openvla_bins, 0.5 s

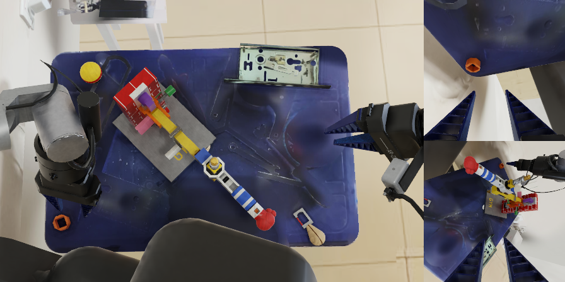R 208 -6 891, -77 15 62, -59 -54 -60, 32. L -279 139 1058, -10 58 81, 97 23 -5, 49. Camera 1166, 0 -18 -98

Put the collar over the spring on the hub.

128 128 128 128 128 128 78 112 128 143 119 129 144 123
